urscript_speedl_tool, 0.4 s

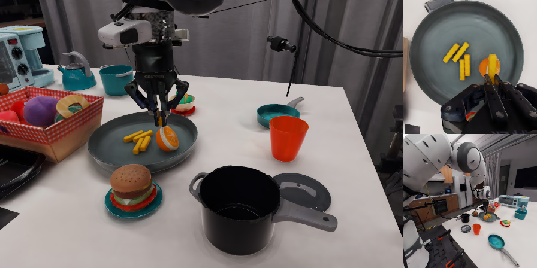R -94 256 511, -1 100 2, 100 1 -8, 12. Camera 339, -1 50 87, 100 2 0

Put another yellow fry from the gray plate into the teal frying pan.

speedl(in_tool([0.131, 0.228, 0.002, 0.01, -0.01, 0.14]), a=5)
rq_move(255)
